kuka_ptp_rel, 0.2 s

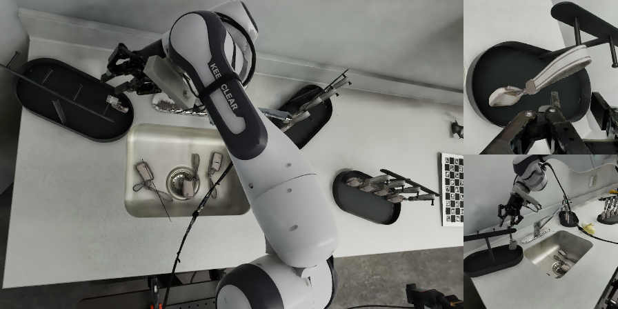R joints -14 55 29 -62 24 103 12, 717 217 318, -20 71 -68, 34 70 63, 39. Camera 441 204 1018, 15 -36 -92, -4 -93 36

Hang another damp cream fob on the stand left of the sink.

PTP_REL {A1 -1.47, A2 -0.62, A3 -0.48, A4 2.47, A5 -0.72, A6 -3.25, A7 -5.26}
GRIP(38.7)
